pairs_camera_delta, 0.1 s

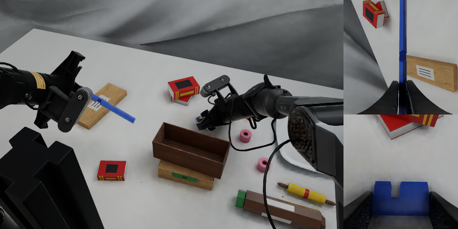R 108 6 834, -38 16 91, 80 -43 41, 56. L -192 -45 626, 35 0 94, -53 83 20, 8. Camera 616, 0 -70 -72

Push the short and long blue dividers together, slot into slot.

R: position x=-3 y=-10 z=-15 rotation rx=-2.2 ry=+0.0 rz=+4.9 grip=-11 | L: position x=+0 y=+0 z=+0 grip=-8
